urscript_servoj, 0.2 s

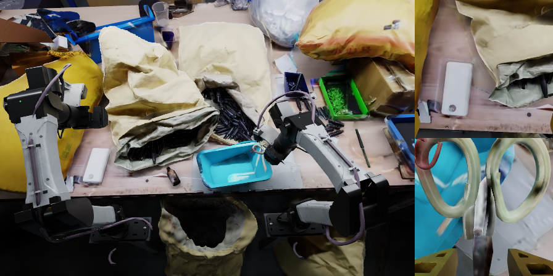R joints 15 73 58 -68 -1 -30, 217 -246 131, 11 5 -99, 71 -70 4, 34. L joints 14 78 97 -84 6 11, 271 362 304, 44 1 -90, 3 -100 0, 94. Camera -163 -10 926, 50 0 -87, -3 -100 -2
servoj([0.2698, 1.2802, 1.0164, -1.1882, -0.0142, -0.5176]) # right
rq_move(162) # right
servoj([0.2388, 1.3527, 1.6963, -1.4747, 0.0972, 0.1928]) # left
rq_move(0) # left

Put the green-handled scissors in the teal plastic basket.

servoj([0.3798, 1.3310, 1.0833, -1.2023, -0.0362, -0.6510]) # right
rq_move(255) # right
